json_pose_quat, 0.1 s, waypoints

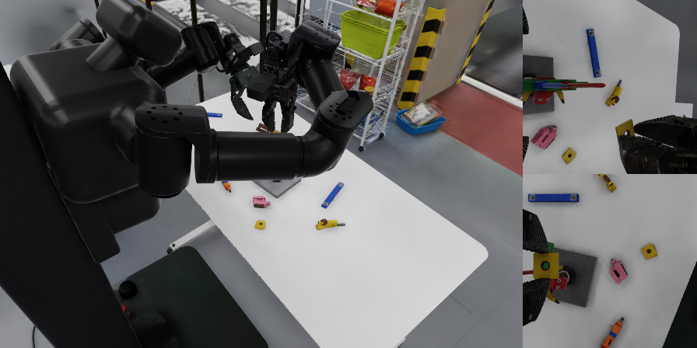R 407 -32 272, 0 1 -100, -36 93 1, 27. L 454 78 232, 8 -70 -71, -99 -11 0, 94. Camera -163 -689 924, 45 57 -69, 79 -61 1
{"right": {"position": [0.407, -0.032, 0.272], "rotation": [0.002, -0.183, 0.983, 0.005], "gripper": 0.027}, "left": {"position": [0.454, 0.078, 0.232], "rotation": [0.256, 0.688, -0.616, 0.284], "gripper": 0.094}}

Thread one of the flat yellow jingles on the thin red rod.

{"right": {"position": [0.457, -0.001, 0.282], "rotation": [0.005, -0.307, 0.952, 0.003], "gripper": 0.000}, "left": {"position": [0.455, 0.077, 0.232], "rotation": [0.255, 0.687, -0.616, 0.288], "gripper": 0.093}}
